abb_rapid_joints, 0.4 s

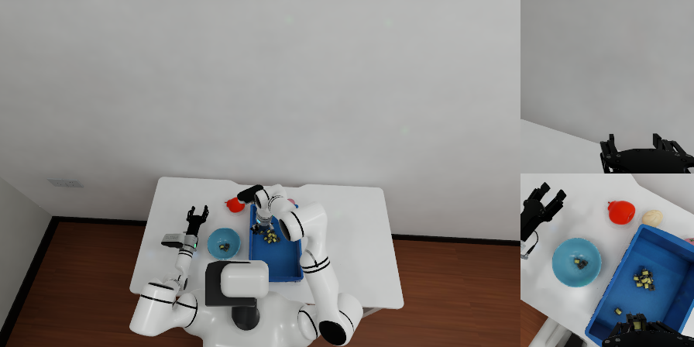R joints 131 87 -38 71 2 44 -4, 347 -12 265, 5 6 -100, 55 -83 -3, 13. L joints -14 -120 118 19 -33 60 -27, 473 277 153, 100 -7 -6, -4 -93 36, 62. Camera -112 -36 1417, 53 4 -84, 8 -100 1
T_ROB_R: MoveAbsJ [131.3,87.1,-38.0,71.1,2.5,43.9,-3.8], vmax, fine, tool0;
T_ROB_R: g_MoveTo 13.3;
T_ROB_L: MoveAbsJ [-13.9,-119.7,117.9,18.6,-32.7,60.4,-27.1], vmax, fine, tool0;
T_ROB_L: g_MoveTo 62.0;

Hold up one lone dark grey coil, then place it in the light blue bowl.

T_ROB_R: MoveAbsJ [133.6,87.0,-38.7,68.4,4.2,47.1,0.9], vmax, fine, tool0;
T_ROB_R: g_MoveTo 0.0;
